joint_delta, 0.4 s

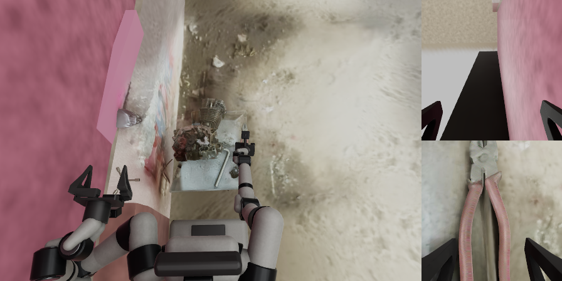R joints -7 -6 8 -60 -7 24 6, 574 -227 437, 68 -17 -72, -14 -99 10, 61. L joints 15 59 127 -142 20 -71 -78, 225 246 1104, 99 -2 -10, 2 100 2, 89. Camera 28 -33 1707, 41 0 -91, -2 -100 -1

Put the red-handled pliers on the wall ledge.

R506483522498467495484439 L500500500500500500500501
